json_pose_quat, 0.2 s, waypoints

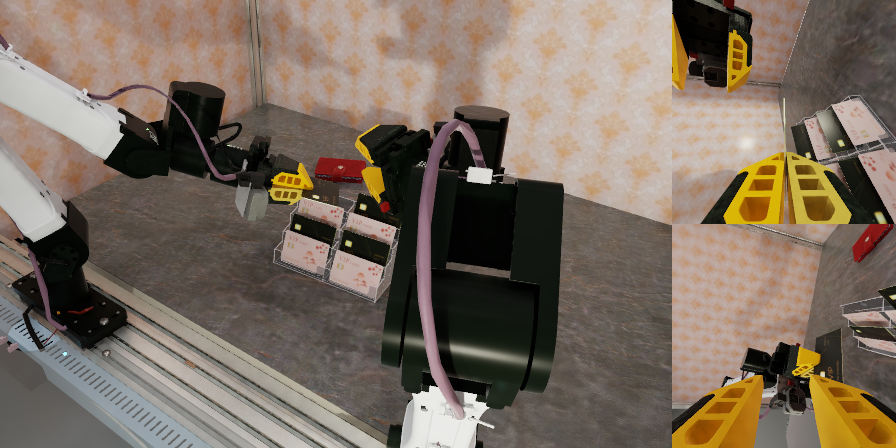R 267 -56 256, 26 96 -11, 16 -15 -97, 40. L 257 44 185, 49 -83 -27, -28 15 -95, 1. Camera -310 -408 617, 68 47 -57, 58 -82 0
{"right": {"position": [0.267, -0.056, 0.256], "rotation": [0.651, -0.743, 0.023, -0.152], "gripper": 0.040}, "left": {"position": [0.257, 0.044, 0.185], "rotation": [0.112, -0.273, 0.749, -0.594], "gripper": 0.001}}

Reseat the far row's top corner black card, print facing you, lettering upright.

{"right": {"position": [0.260, -0.049, 0.263], "rotation": [0.698, -0.710, 0.072, -0.068]}, "left": {"position": [0.253, 0.037, 0.210], "rotation": [0.141, -0.161, 0.703, -0.679], "gripper": 0.000}}
